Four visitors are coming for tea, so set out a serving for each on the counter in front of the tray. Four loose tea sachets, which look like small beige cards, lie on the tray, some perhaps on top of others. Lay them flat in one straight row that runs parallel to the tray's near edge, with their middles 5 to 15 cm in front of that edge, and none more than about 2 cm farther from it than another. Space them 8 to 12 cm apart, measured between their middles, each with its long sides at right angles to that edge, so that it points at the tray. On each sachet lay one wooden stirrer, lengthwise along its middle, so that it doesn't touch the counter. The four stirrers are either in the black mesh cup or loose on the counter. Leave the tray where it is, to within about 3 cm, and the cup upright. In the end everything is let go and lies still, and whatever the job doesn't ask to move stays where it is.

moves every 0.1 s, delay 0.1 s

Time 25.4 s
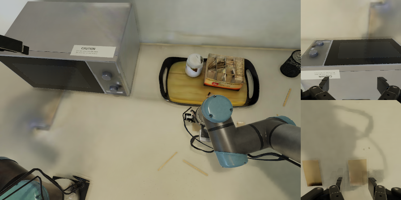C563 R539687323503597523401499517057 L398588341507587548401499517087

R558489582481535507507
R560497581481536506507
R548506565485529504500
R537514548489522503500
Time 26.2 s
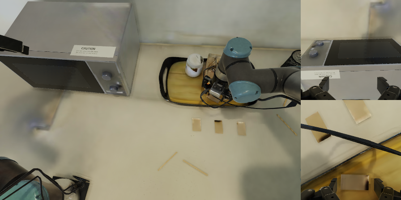C563 R559687351500600501417500555070 L398588341507587548401499517087

R502501503
R501501502
hold
hold
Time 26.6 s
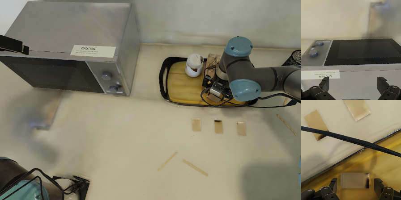C563 R559687352500600500417500556070 L398588341507587548401499517087

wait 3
R500505500
R501510501
R501515501
R501519500
R500516500
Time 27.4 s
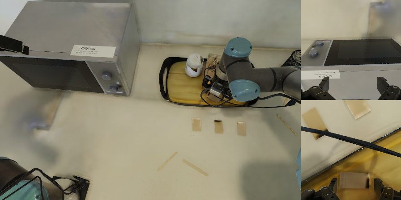C563 R559689352500600500418500557070 L398588341507587548401499517087

R500513499
R500508499
R500505499
R500503499
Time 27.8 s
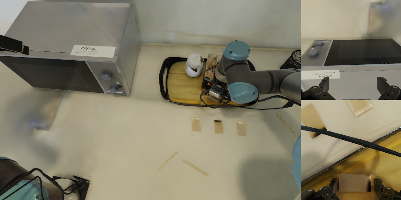C563 R559692352500600500418500557070 L398588341507587548401499517087

hold
hold
hold
hold
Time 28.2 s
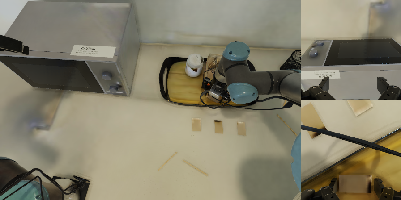C563 R559693352500600500418500557070 L398588341507587548401499517087

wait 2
R500499500500500499476
R500499500500499499476
R500499500500500500476
hold
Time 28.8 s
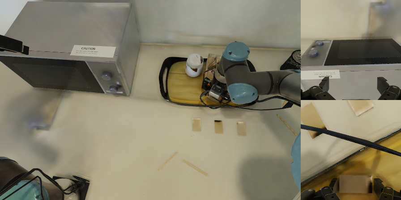C563 R560693352500600500417500556065 L398588341507587548401499517087

R500493500499500500485
R500486500499500500485
R494474496500504500485
R488463494500508500490
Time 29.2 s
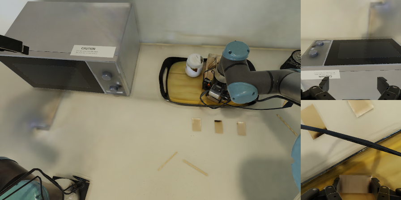C563 R559692352500600499417501556060 L398588341507587548401499517087

R466467480501522500490
R447475467500534500490
R427484454500546500490
R414492444500555500490
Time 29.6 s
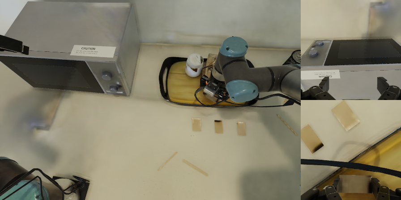C563 R553684348500600499427501568060 L398588341507587548401499517087

R406496438500561500490
R401498435500564500490
R408510439501560500490
R414522443501555500490
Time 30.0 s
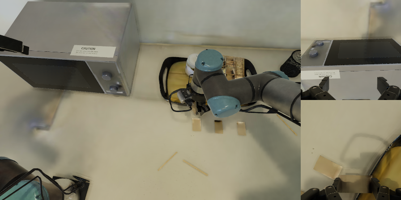C563 R531683334500600499467501594060 L398588341507587548401499517087

R435529457500541500490
R455533469500529500490
R474525482500517500490
R486517490500509501490
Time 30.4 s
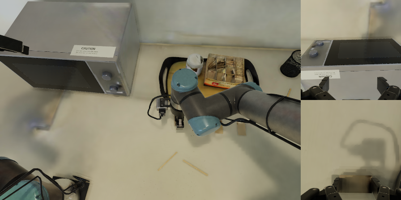C563 R515689323500600500504500600060 L398588341507587548401499517087

R493510495500505501490
R496505497
R498503498
R499501499
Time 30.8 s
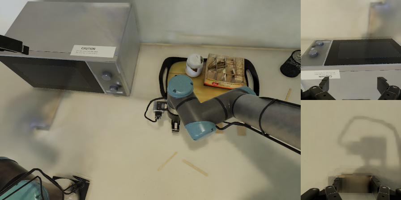C563 R512692321500600500510500600060 L398588341507587548401499517087

hold
hold
hold
R500500500500499500514
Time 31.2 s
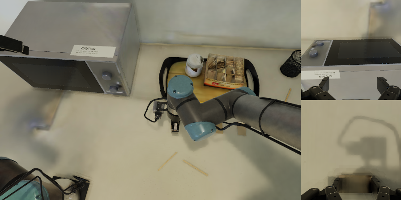C563 R512692321499600500510501599060 L398588341507587548401499517087

R500499500500499500507
R500499501500499499507
R500499501500500499507
R500492498500499500500
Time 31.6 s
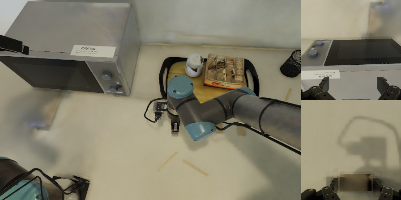C563 R512692321499600499510501600068 L398588341507587548401499517087

R499484496499498501500
R493481476496486505500
R486479457494475510500
R479484430491460517500
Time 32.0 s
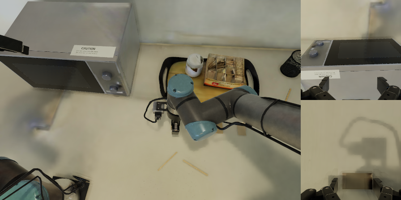C563 R512690319499600498506502600067 L398588341507587548401499517087

R472490407490448523500
R470494397491442527500
R468496393493441530500
R474497413495452526500
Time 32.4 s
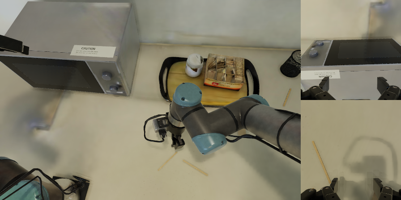C563 R506687299485598486467508594067 L398588341507587548401499517087

R480498433497464521500
R488498457498477514500
R493499475499487508500
R497499487500494504500
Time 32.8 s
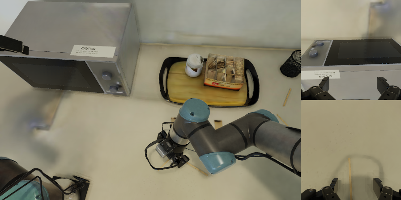C563 R500687281473593475435501576067 L398588341507587548401499517087

R498499494500497502500
R499499497
hold
hold
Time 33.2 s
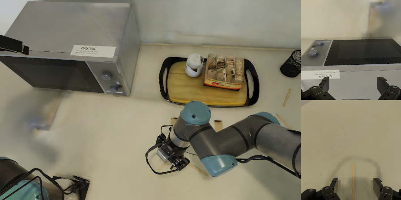C563 R500687279472593475433500574067 L398588341507587548401499517087

hold
hold
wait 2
R502506501500500500460
R504511501500501500460
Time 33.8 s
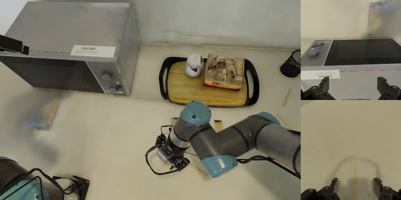C563 R500686279472593475433500574067 L398588341507587548401499517087

R504514501500500500460
R504517500
R503514500500500500461
R502512500500500499475
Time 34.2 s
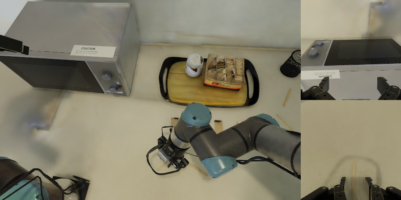C563 R501689279472593475433500574033 L398588341507587548401499517087

R501509500500500499487
R501507500500500499487
R501505500
R500504500
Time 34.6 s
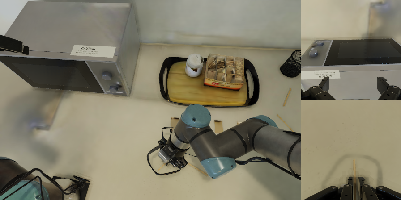C563 R501691279472593475433500574014 L398588341507587548401499517087

R501503500
R500502500
hold
hold
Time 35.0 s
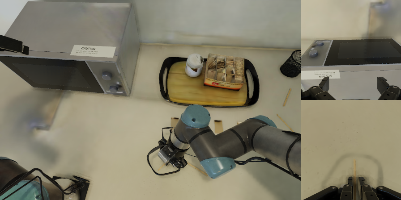C563 R501692279473593475433500574014 L398588341507587548401499517087

hold
hold
hold
hold
R500500500
R500501500
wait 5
R501501500
R501501500
hold
hold
hold
R500496500
R501491500
R501493500
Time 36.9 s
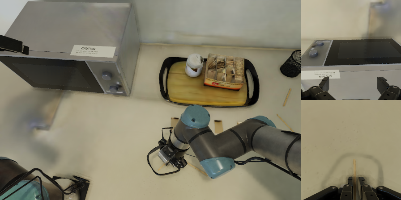C563 R501692279473593475433500574014 L398588341507587548401499517087

R500496501
R500499501
R500502502
R500502502
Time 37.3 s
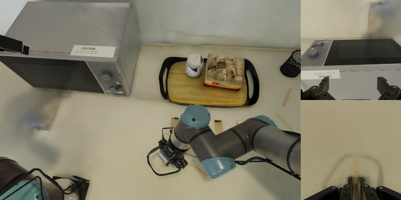C563 R501691279473593475433501574014 L398588341507587548401499517087

R500503501
hold
hold
hold
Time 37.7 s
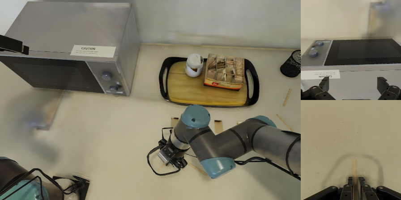C563 R501692279473593475433500574014 L398588341507587548401499517087

hold
hold
R500499500500500501486
R500499500500500501486
R500499500500500501486
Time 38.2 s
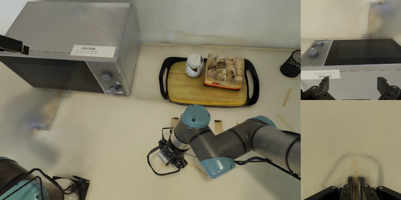C563 R501692279473593475433500574014 L398588341507587548401499517087

hold
R500492500
R500485500
R501482503500499500500
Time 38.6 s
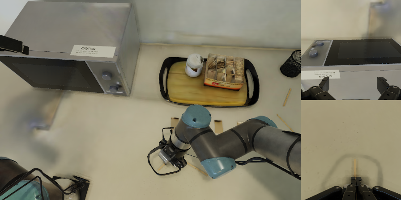C563 R501692279472593475433500574003 L398588341507587548401499517087

R501481506500498499497
R506486526501487499497
R512491544502477498497
R519495570502463498497
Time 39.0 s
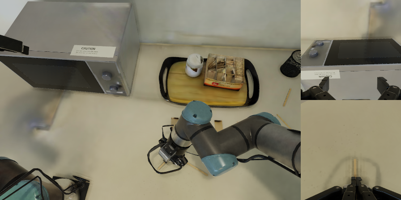C563 R502687281473593474430500572003 L398588341507587548401499517087

R526498590501452498497
R528501598500447499497
R529503600498446500497
R524509581497456500497
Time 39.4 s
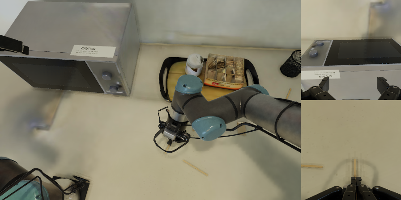C563 R506687300485594468410500543003 L398588341507587548401499517087

R518516561497467501497
R512515538498479500497
R507512522498488500497
R504507511499494500497
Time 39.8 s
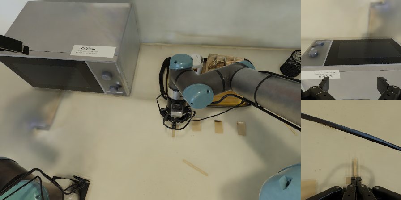C563 R511689317495593463401500514003 L398588341507587548401499517087

R502504505
R501502502
hold
hold
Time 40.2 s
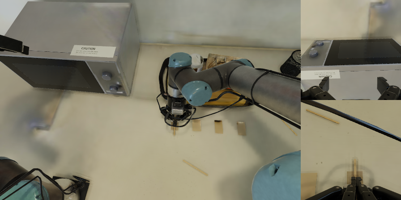C563 R512690319496593462400500510003 L398588341507587548401499517087

hold
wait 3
R500500500500500500514
R500499500500500500511
R500499500500500500511
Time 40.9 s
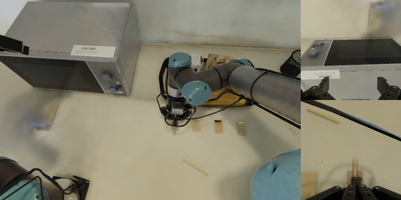C563 R512691319496592462400500510003 L398588341507587548401499517087

R500500500500500500511
R500494500
R500488499
R503487491504494504500
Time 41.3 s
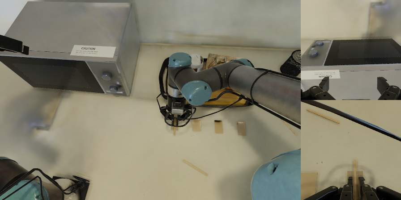C563 R512690319496592462400500510014 L398588341507587548401499517087

R506487482508489508500
R512491463517476515500
R517494447524466520500
R522497433531456523500
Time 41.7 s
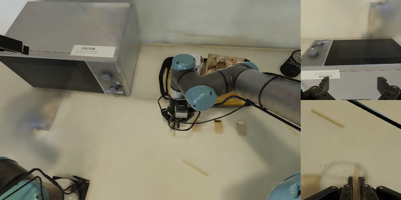C563 R513688315494594468400494500014 L398588341507587548401499517087

R525498423536450523500
R527499418540446521500
R528500415543444518500
R527500419542447514500
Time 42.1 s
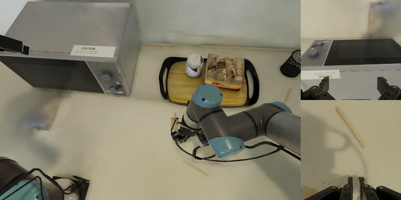C563 R519687298483598490411480459014 L398588341507587548401499517087

R525499424541451510500
R520499441532463507500
R514499456524473504500
R509500473515483502500
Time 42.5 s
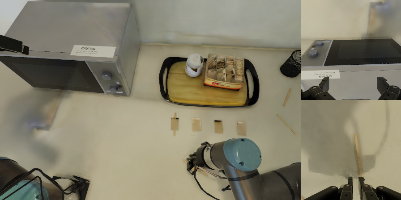C563 R526687279471594515440494420014 L398588341507587548401499517087

R505500484509491501500
R502500492505495500500
R501500496502498500500
hold
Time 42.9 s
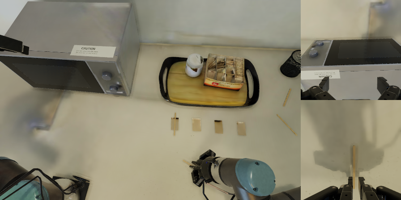C563 R527687275469593520446500416014 L398588341507587548401499517087

hold
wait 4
R503505500
R507510500
R507515500
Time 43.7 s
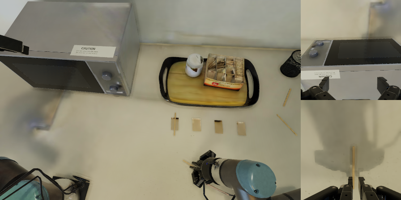C563 R527687275469593520447500415014 L398588341507587548401499517087

R505519500
R503516500
R501512500
R501507500
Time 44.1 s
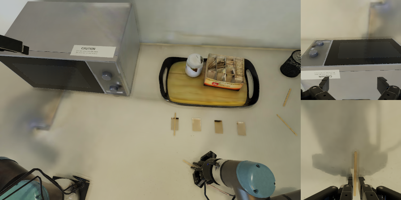C563 R528691275469593520447500415014 L398588341507587548401499517087

R500504500
R500502500
hold
hold
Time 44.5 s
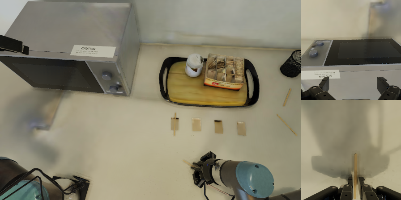C563 R529692275469593520447500415014 L398588341507587548401499517087

hold
hold
hold
R500500500500500500486
R500500500500499500486
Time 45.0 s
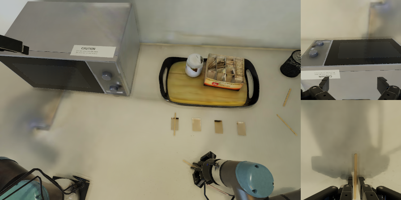C563 R528692275469593520447500416014 L398588341507587548401499517087

R500500500500500500486
hold
R500493500
R500486500
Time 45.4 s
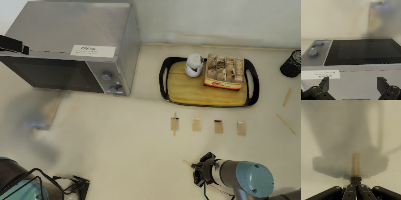C563 R528692274469593520447500415003 L398588341507587548401499517087

R502482509500506500500
R503480518499511499497
R508485544497529498497
R512489567496544496497
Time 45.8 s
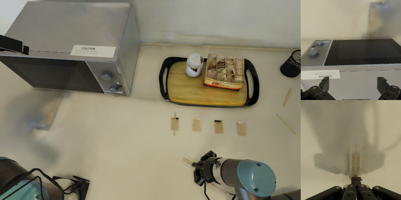C563 R529689276470593520443499418003 L398588341507587548401499517087

R515494589497559497497
R518497604499570497497
R518500607502572499497
R518502605505571500497
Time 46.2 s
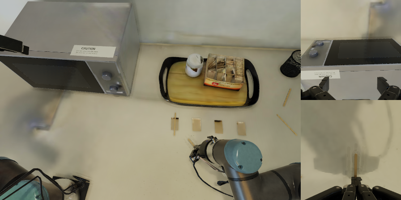C563 R533687299486595529410500457003 L398588341507587548401499517087

R514509583506556501497
R510515562506541501497
R506514539504526501497
R503511522503514501497
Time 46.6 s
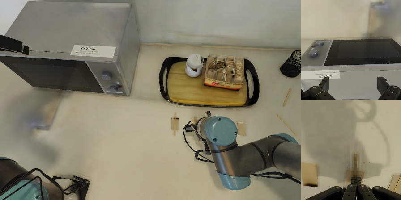C563 R536689318501593536400500501003 L398588341507587548401499517087

R501506512501507500497
R500503506501503500497
R499501503
hold
